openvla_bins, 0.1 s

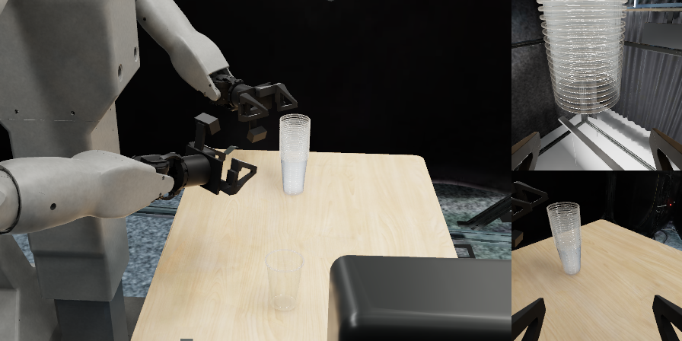R -39 -13 1316, 71 -13 69, 69 32 -65, 89. L 55 -146 1557, 65 28 -71, 76 -30 58, 88. Camera 760, 0 -89 -45

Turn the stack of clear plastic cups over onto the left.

done
